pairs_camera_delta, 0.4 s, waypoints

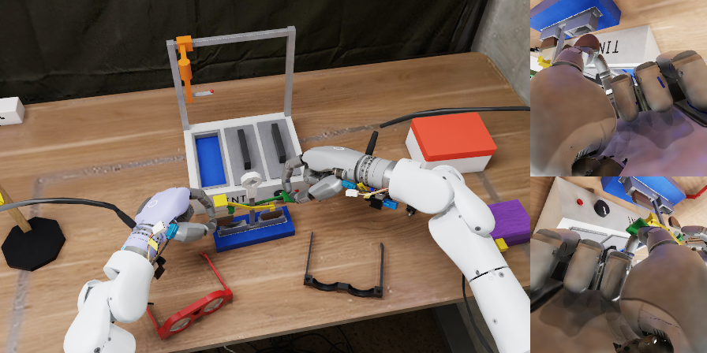R 44 33 944, -55 62 55, 27 76 -59, 3, tips -55 -155 224, -54 -164 225, -30 -142 132, -9 -144 128, 10 -152 121. L -99 81 947, 54 31 78, -33 -77 54, 2, tips -48 166 209, -49 178 212, -25 158 120, -4 160 116, 15 165 107. Camera 885, 0 -61 -79

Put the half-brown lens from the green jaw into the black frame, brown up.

R: position x=-16 y=-25 z=-40 rotation rx=-0.1 ry=+0.2 rz=-0.1 grip=-1 | L: position x=-22 y=+19 z=-78 rotation rx=+2.3 ry=+20.8 rz=-15.6 grip=-2 thumb thumb_x=+0 thumb_y=+0 thumb_z=+0
